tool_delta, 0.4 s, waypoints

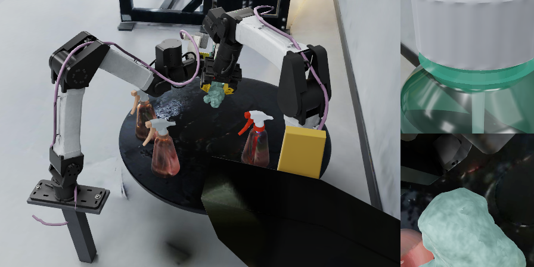R 45 618 943, -20 95 25, 98 20 1, 42. L 57 598 1079, 82 1 57, 55 -26 -79, 61. Camera 838, 0 64 77, 100 0 0

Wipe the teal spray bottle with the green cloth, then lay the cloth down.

R462504551487487539496 L498473503510494514495
